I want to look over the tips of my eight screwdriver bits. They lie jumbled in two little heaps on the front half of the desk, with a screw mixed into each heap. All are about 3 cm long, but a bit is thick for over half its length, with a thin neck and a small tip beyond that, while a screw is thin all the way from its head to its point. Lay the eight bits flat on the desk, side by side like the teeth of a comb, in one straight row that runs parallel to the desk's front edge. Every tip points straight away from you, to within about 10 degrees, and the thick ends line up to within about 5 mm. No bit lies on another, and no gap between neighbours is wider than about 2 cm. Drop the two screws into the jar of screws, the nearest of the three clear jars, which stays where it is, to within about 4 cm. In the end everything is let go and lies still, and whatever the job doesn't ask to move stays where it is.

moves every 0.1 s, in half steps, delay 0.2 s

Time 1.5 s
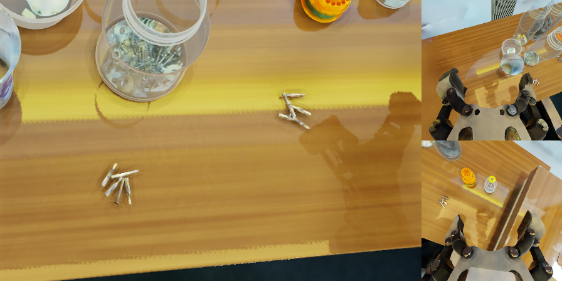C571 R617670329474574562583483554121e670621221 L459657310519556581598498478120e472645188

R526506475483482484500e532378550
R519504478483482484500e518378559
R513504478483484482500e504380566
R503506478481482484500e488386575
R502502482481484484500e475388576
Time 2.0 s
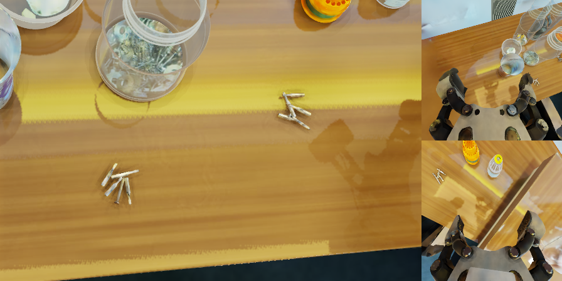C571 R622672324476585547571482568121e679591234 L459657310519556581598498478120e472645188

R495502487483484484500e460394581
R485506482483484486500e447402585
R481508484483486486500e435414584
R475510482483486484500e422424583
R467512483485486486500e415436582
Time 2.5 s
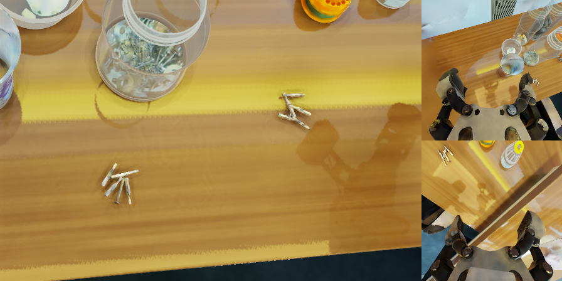C571 R619673319482594529559487580121e670564254 L459657310519556581598498478120e472645188

R463516482486486487500e408448576
R462520479486486487500e403460571
R458522478486486489500e398470564
R456524478488488489500e397478557
R456526476490488490500e399488550
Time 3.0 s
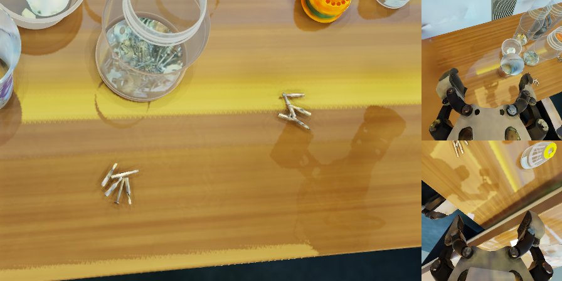C571 R609676314489598515549492587121e648550273 L459657310519556581598498478120e472645188

R457526472490488490500e401494542
R457526472492490492500e406500535
R459526473493490492500e412504528
R463526472493490492500e420508521
R465524472493492494500e427510517
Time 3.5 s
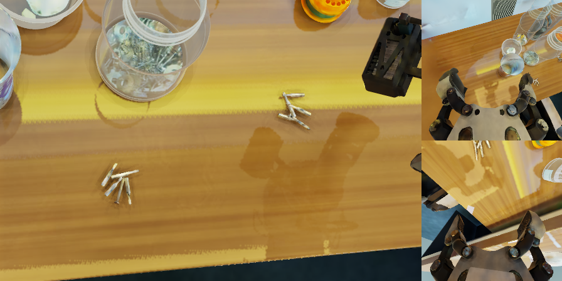C571 R598683308496600505541497591121e623547284 L459657310519556581598498478120e472645188

R471522475495492497500e438510511
R476518478497494497500e447510507
R481516482497496497500e458510505
R486512487e471508504
R490506492498498498500e483506502
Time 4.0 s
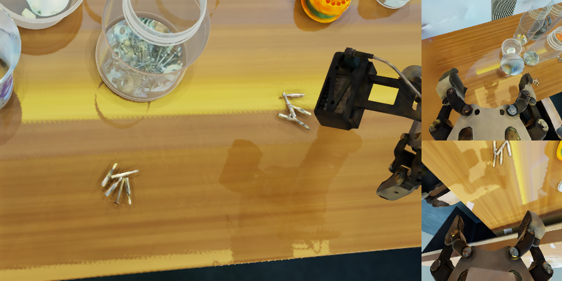C571 R591688302500600501535499594121e607549287 L459657310519556581598498478120e472645188

R495502497e494502501
hold
hold
hold
hold
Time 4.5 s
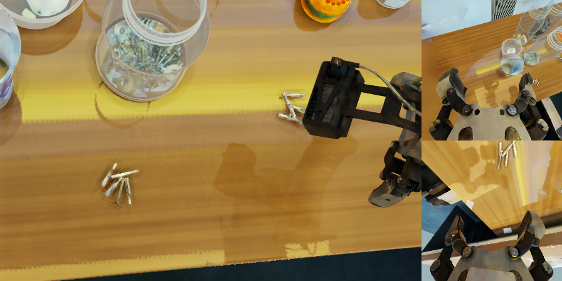C571 R589689301501600500534500594121e604550287 L459657310519556581598498478120e472645188

R490498508500500500460
R482494517500500500460
R466504534500500502460
R458514544500500502460
R459516540500498500460
R469524528500498500460
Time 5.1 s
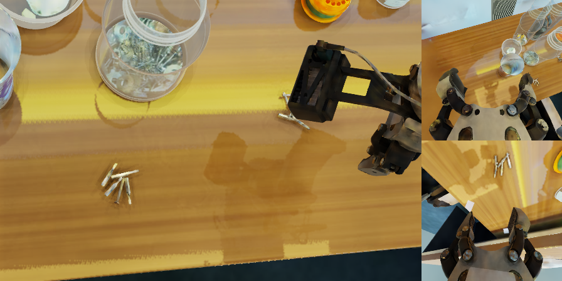C571 R585689305501600500534500594070e602551288 L459657310519556581598498478120e472645188

R480530518500500500463
R487530512500500500477
R488524510500500500491
R490518508
R492514507
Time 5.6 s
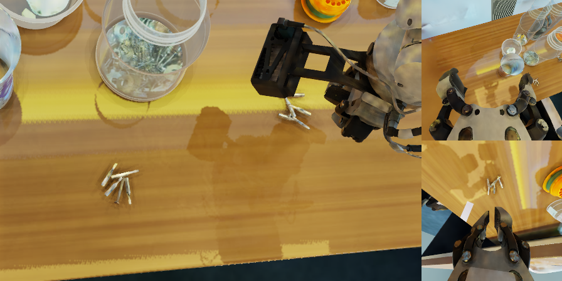C571 R579695312501600500534500594010e599559291 L459657310519556581598498478120e472645188

R495508503
R498508502
R498512502
R498514502
R497514503
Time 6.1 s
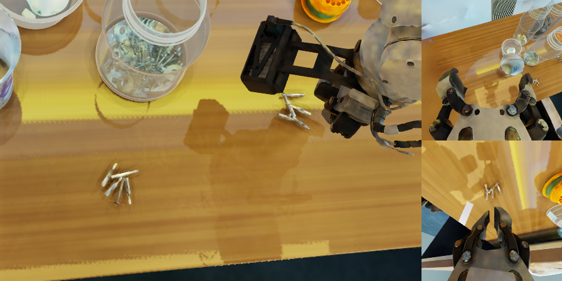C571 R577698313501600500534500594009e597562292 L459657310519556581598498478120e472645188

R499508504
R502504500
Re510502502
Re510502502
hold
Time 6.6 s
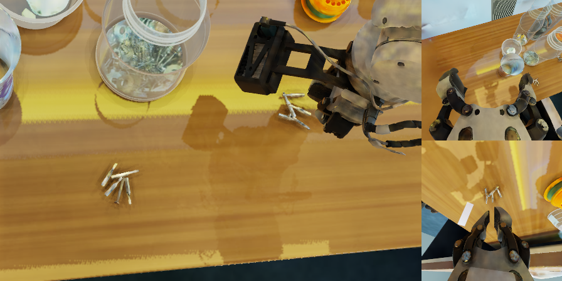C571 R576700313501600500534500594009e597564293 L459657310519556581598498478120e472645188

hold
hold
R493508503
R487514505
R482518506
R485518505
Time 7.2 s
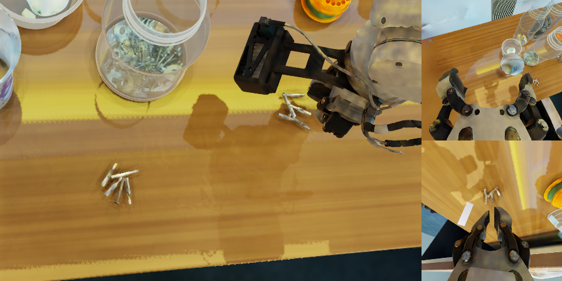C571 R576701314501600500534500594009e598565293 L459657310519556581598498478120e472645188

R489512502
R494512501
R496514501
R498514500
R500512500
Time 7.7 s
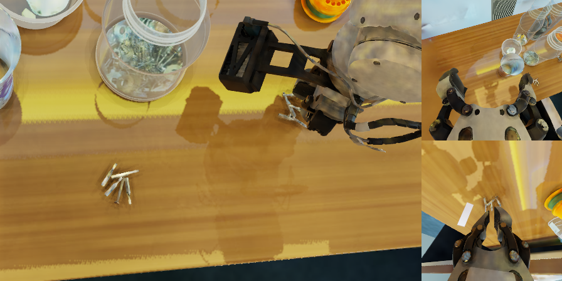C571 R573705315501600500534500594009e596569294 L459657310519556581598498478120e472645188

R502510502
R502508502e509510504
R502508502e509510504
R500508500
R500506500
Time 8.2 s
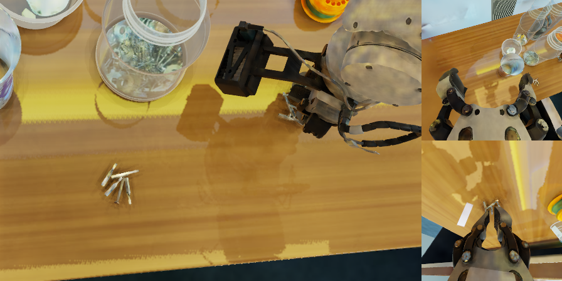C571 R573708315501600500534500594009e596572295 L459657310519556581598498478120e472645188

R500504500
R500504500
R500504500
R500504500
R500504500
R500504500
R500504500
R500504500
R500504500
R500504500
R500504500
R500504500
R500504500
R500504500500498500491
R500502500500498500491
R501500504
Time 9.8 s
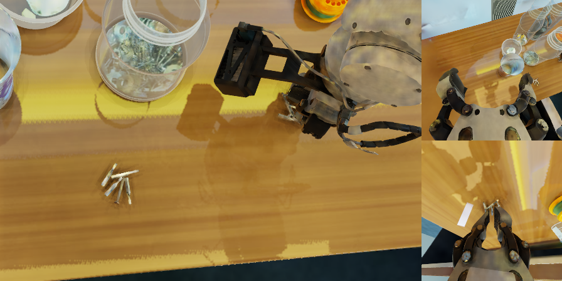C571 R573708315501600499534500594006e596572295 L459657310519556581598498478120e472645188

R501498504
R502494502
R502488502
R502472502
R500458502
R500470502
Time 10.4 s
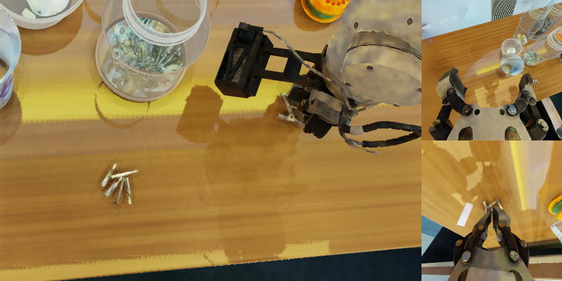C571 R573707314501600500533500594003e597571295 L459657310519556581598498478120e472645188

R500488502
hold
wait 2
R503498497500516500498
R508496492500532500498
R516494481500538500498
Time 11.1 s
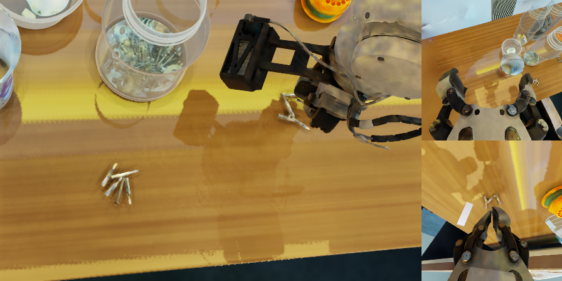C571 R573702315501600500535500594003e598567294 L459657310519556581598498478120e472645188

R524494475500538500498
R527496469500536502498
R528496467500536502498
R528498465500538500498
R528500467500538500498
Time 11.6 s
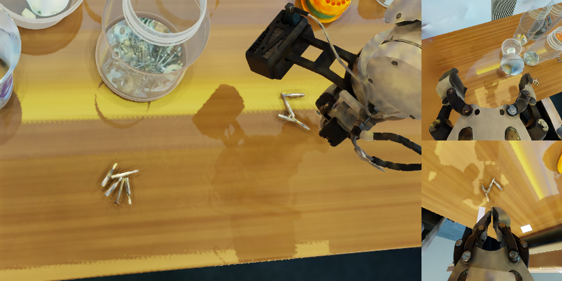C571 R579701309501600500565500576003e605565294 L459657310519556581598498478120e472645188

R528504467500538500498
R530504468500538500498
R528508465498536502498
R526512465498536502498
R517508477500522500498
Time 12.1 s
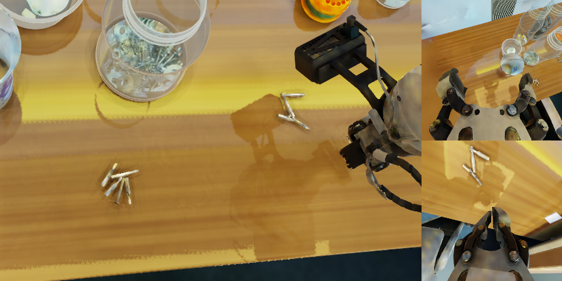C571 R587701301501600500587499549003e615566294 L459657310519556581598498478120e472645188

R512510480500520500498
R514512483500526500498
R514512481498522500498
R509508488498526500498
R506508491500534500498
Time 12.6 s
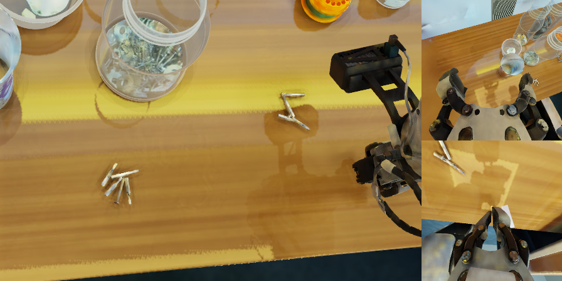C571 R592704296501600500596500527003e623569294 L459657310519556581598498478120e472645188

R503512495500520500498
R501514494
R500514500
R500510502
R500510502
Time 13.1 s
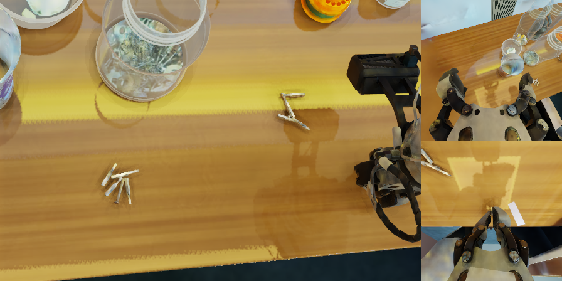C571 R593706294501600499599499510003e627572294 L459657310519556581598498478120e472645188

R500510502
R500508500
hold
hold
hold
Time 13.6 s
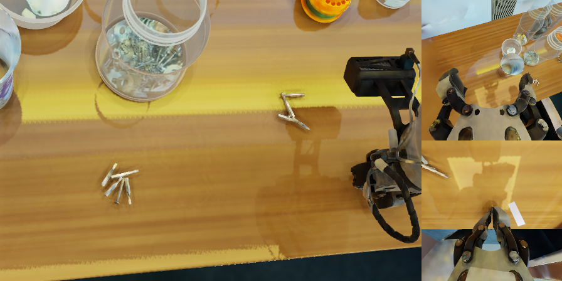C571 R593708294501600499599500510003e626574294 L459657310519556581598498478120e472645188

hold
R500502502500500500514
R500500502500500500509
R500500502502500502506
R496502501
R500500500500500500500
R500500500500500500500
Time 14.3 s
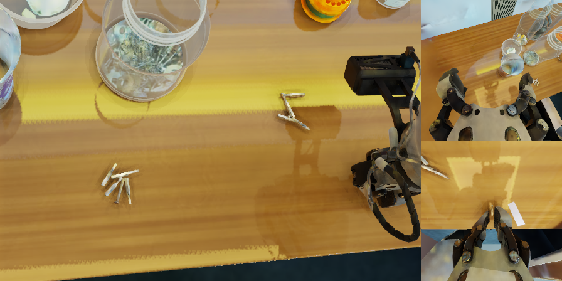C571 R593708295501600499599500511010e626574294 L459657310519556581598498478120e472645188

hold
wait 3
R500494500
R500488500
R500478500
R500474500
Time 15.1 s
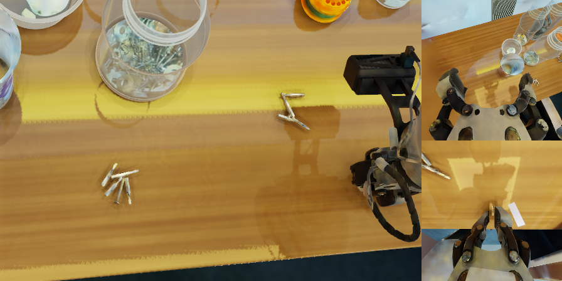C571 R593707295500600500599500511011e626573294 L459657310519556581598498478120e472645188

R500484500500470500500
R500494498498440500500
R507498497498420498500
R508498502500406498500
R510500502501402496500
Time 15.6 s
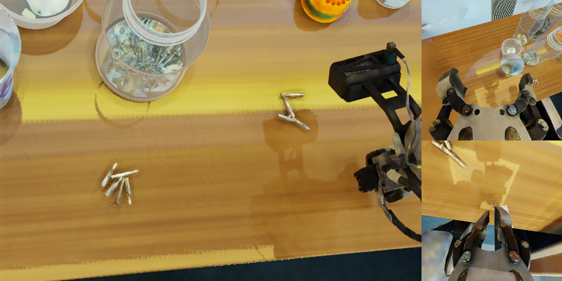C571 R591704295499600499592501540011e621568294 L459657310519556581598498478120e472645188

R510500500503402497500
R508500500503416497500
R508498500501430496500
R500492508500444498500
R496484518500458498500
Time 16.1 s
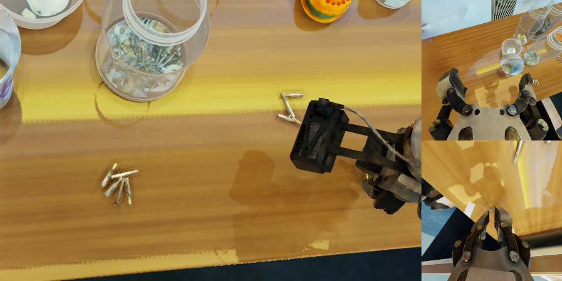C571 R591704295500600500530500595011e604563293 L459657310519556581598498478120e472645188

R483480541502464498500
R471478559502468498500
R472482555502476498500
R470488555502476500500
R467492558502474500500e500506502
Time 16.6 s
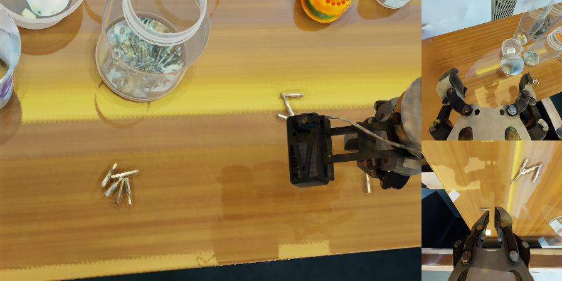C571 R586700301501600500494501600011e596560291 L459657310519556581598498478120e472645188

R465494558502476500500e505510505
R470500545502480500500
R475502538502482500500
R480504528500484500500
R485502523500486500500e511514506
